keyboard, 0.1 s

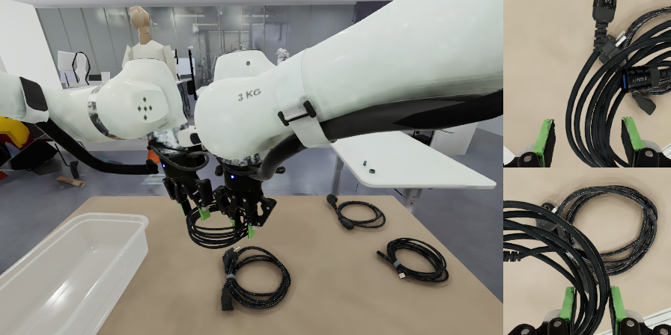R -16 343 405, 0 100 0, 90 0 -44, 27. L -136 350 470, 20 98 -6, 81 -20 -55, 56. Camera 507, 0 43 90, 100 0 0

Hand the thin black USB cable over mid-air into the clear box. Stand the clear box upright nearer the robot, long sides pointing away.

R> x27 L> x40
